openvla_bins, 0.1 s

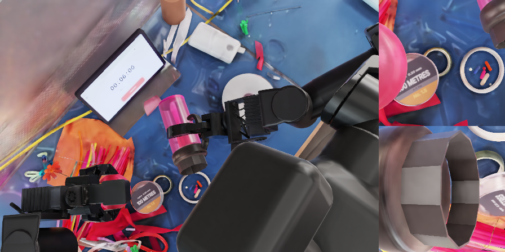R -28 22 1127, -72 15 67, -69 -6 -72, 75. L -177 156 1030, 32 9 94, 9 99 -12, 78. Camera 1214, 0 -17 -99

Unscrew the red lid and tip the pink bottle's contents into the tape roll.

130 124 128 115 129 132 137 128 128 128 128 128 128 150
